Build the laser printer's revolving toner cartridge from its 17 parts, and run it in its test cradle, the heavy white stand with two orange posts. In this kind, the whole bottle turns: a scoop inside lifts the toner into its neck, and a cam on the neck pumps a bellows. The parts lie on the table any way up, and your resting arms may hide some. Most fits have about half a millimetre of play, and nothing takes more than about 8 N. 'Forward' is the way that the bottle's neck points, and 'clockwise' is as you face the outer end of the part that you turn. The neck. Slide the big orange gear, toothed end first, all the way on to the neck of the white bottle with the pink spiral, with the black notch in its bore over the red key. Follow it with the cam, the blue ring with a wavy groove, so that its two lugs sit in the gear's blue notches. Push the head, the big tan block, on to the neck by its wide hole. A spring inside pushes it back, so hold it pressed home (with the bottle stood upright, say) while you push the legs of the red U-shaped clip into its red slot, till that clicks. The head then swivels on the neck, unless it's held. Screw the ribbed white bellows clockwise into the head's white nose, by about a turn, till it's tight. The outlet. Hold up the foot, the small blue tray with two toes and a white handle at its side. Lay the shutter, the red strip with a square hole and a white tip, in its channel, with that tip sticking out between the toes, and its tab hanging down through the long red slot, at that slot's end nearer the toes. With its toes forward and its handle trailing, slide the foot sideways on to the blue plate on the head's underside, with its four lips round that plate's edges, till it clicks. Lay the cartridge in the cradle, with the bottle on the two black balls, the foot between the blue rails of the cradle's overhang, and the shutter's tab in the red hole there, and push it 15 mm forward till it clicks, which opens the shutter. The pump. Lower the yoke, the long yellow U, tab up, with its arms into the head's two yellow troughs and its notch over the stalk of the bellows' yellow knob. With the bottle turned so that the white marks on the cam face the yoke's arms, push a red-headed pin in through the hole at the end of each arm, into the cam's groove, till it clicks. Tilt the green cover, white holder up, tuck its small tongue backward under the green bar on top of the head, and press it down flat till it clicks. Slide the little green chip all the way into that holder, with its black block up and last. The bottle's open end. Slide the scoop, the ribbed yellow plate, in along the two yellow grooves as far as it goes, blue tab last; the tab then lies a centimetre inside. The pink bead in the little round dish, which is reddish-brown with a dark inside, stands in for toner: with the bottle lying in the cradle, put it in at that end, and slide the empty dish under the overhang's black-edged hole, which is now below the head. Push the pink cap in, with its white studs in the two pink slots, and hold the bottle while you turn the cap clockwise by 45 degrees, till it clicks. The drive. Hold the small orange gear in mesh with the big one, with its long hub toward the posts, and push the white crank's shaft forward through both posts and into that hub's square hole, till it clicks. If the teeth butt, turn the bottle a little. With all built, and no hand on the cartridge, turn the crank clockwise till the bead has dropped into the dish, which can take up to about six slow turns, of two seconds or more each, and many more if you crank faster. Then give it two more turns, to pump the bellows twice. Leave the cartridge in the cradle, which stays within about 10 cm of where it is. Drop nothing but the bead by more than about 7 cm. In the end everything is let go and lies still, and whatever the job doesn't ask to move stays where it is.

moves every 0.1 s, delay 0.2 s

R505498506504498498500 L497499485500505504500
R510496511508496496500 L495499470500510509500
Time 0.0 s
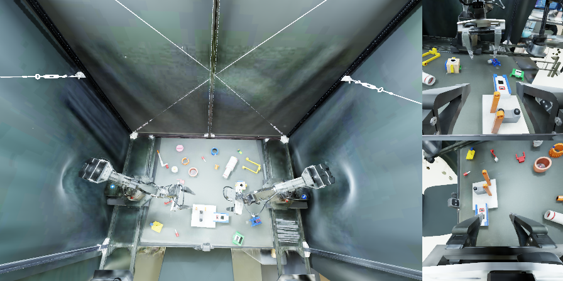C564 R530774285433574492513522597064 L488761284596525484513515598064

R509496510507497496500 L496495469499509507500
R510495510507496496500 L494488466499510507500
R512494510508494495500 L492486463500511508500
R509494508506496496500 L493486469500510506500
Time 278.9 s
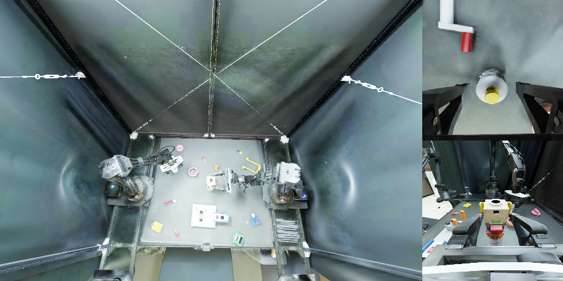C564 R511769315400500494494503600062 L447806340498600502416500446063

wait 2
R500500500500500500477 L499500500500500500466
R500501500500500500477 L499500500500500500466
R500501500500500500486 L500500500500500500479
R500500500500500500489 L500500500500500500489
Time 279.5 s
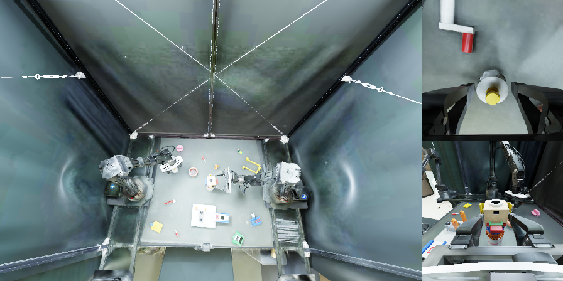C564 R511768315400500494494502600053 L447806341498600502416499446045

R500500500500500500489 L500500500500500500489
R500501500500500500489 L500500500500500500489
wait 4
L500486500
L500472500
L513460504500499499490
L526454508501498498490
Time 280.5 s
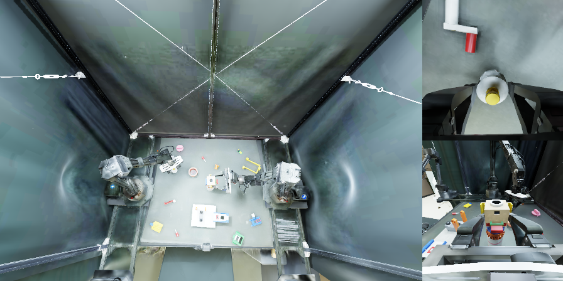C564 R511768315400500494494502600051 L446805340496600501416497446040

L536453509502497497490
L541452507502496497490
L544451505501496497490
L544452503501496498490
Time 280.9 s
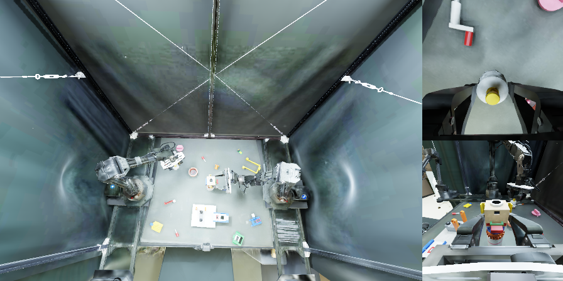C564 R511768315400500494494502600051 L452791342495600501418497442040

L543453500501496498490
L544452498501496498490
L544452494500496498490
L544452492501496498490
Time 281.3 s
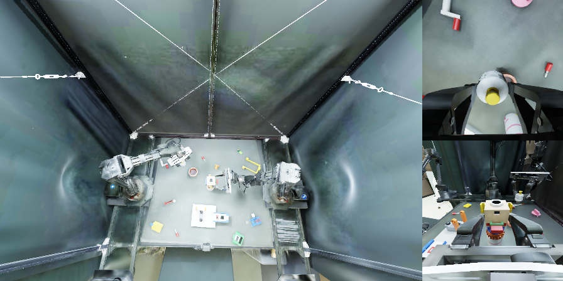C564 R511768315400500494494502600051 L465776343496600501423497437040

L544453488501495498490
L544455484501495498490
L544457479501494498490
L543458475500493498490
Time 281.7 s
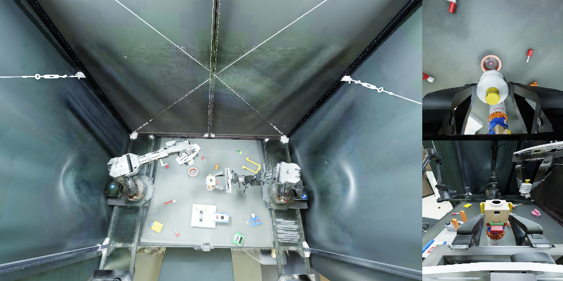C564 R511768315400500494494502600051 L479762341495600501428497431040

L539464471500494497490
L535471471500494497490
L530476473501495497490
L528483471501495498490
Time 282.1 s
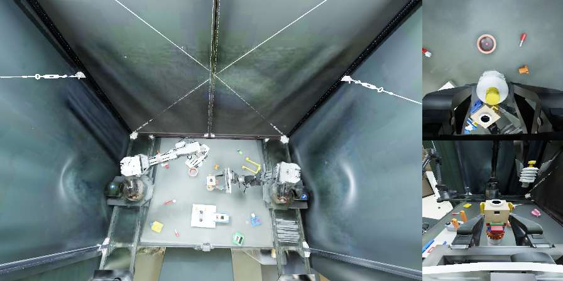C564 R511768315400500494494502600051 L493751334495600500436496424040

L526487469501495497490
L524491469500495497490
L516491477500498497490
L512494482500499497490
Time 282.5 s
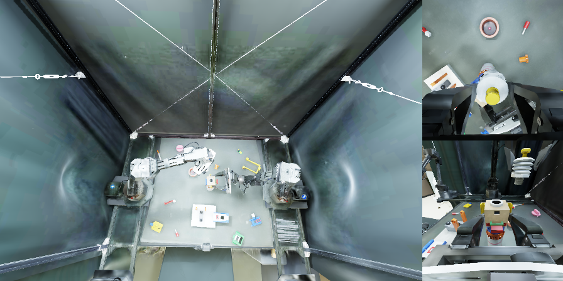C564 R511768315400500494494502600051 L502749325494600500442497418040

L510496484500498497490
L510497483500498497490
L510496483500499497490
L508495485500500496490
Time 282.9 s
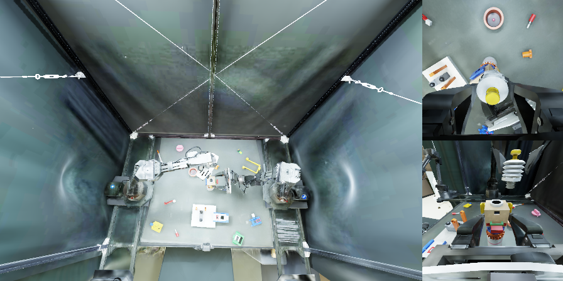C564 R511768315400500494494502600051 L506750320494600500446496416040

L507494487500500496490
L506494488500500497490
L506495488
L506494488500500497490
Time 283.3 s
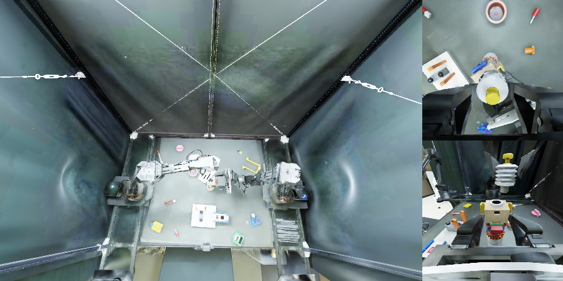C564 R511768315400500494494502600051 L508752316495600500448497415040

L505492489500500496490
L504490492500500496490
L503490493500501497490
L501490495
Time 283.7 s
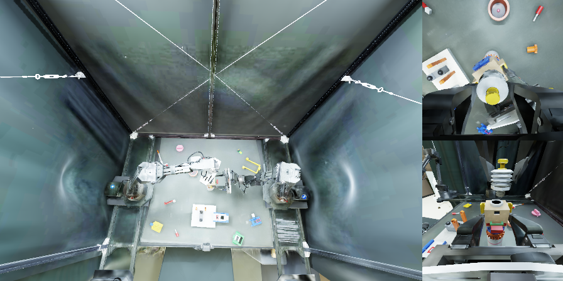C564 R511768315400500494494502600051 L509753314494600500449497414040

L502490494500501497490
L502489494500501496490
L502489494500501496490
L502489494500501497490
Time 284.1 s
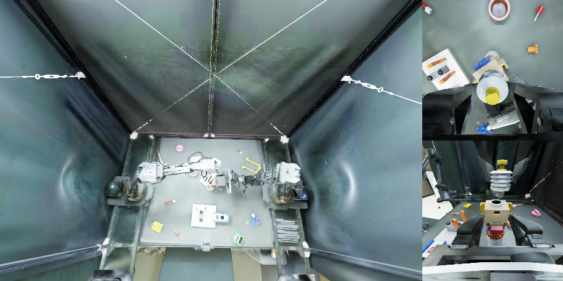C564 R511768315400500494494502600051 L509754314494600500449497414040

L501489494
L501489494500501497490
L502489494500501497490
L502489494500501497490
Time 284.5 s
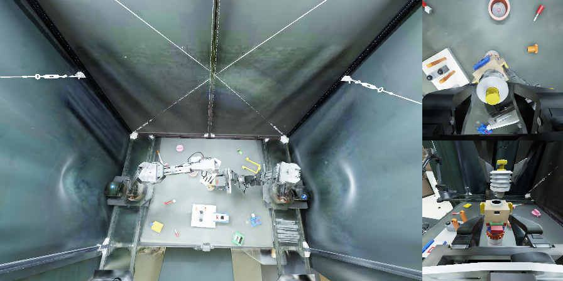C564 R511768315400500494494502600051 L509754314494600500449497414040

L502489494500501497490
L502488494500501496490
L502488494500501496490
L502488494500501496490
L501488494500501497490
L501488494500501497490
L501488494500502497490
